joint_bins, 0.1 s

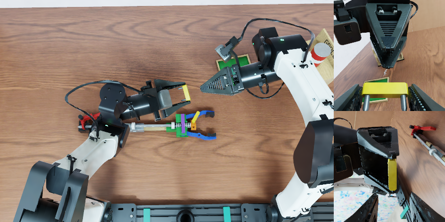R joints 9 108 88 -77 -75 -25, 313 -45 247, -16 95 -27, 33 -21 -92, 31. L joints -17 86 33 50 58 19, 304 13 234, 27 -96 -5, -93 -25 -28, 41. Camera 22 31 905, 33 3 -94, 0 -100 -4

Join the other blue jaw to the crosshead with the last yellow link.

128 128 128 128 128 128 87 128 129 128 129 128 128 0
